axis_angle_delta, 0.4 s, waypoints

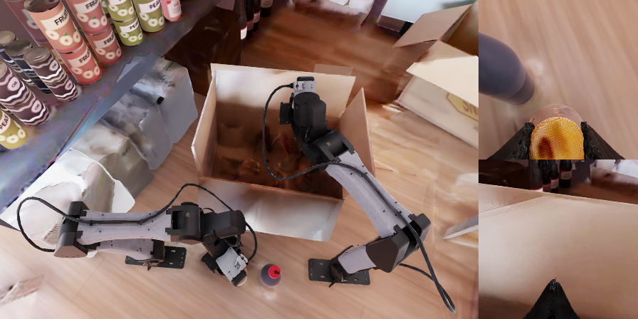R 424 -94 383, 94 12 -31, 13 -99 1, 0. L -41 33 186, -45 -49 -75, -72 69 -2, 31. Camera -120 29 975, 48 3 -88, 8 -100 1

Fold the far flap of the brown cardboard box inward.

right position: -0.3 -0.9 1.6; rotation: 0.18 -0.63 0.75 1.6
left position: -0.5 1.2 -1.3; rotation: 0.91 0.03 -0.42 2.9; gripper: 7.0
